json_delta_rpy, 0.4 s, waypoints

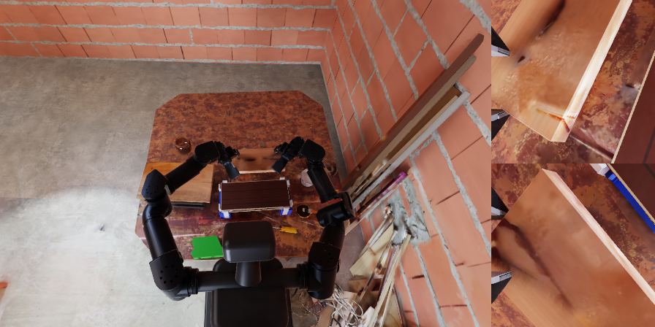R 628 -203 151, 40 15 -90, 53 76 36, 55. L 623 58 153, 42 -23 -88, -31 87 -38, 55. Camera -90 4 1328, 49 -1 -87, -4 -100 -1

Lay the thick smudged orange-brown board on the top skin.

{"right": {"position": {"x": -18.4, "y": 11.1, "z": 4.8}, "rotation": {"roll": 1.5, "pitch": -0.9, "yaw": 1.1}}, "left": {"position": {"x": -20.0, "y": -7.4, "z": 6.6}, "rotation": {"roll": -1.4, "pitch": -0.1, "yaw": -0.8}, "grip": 0.50}}
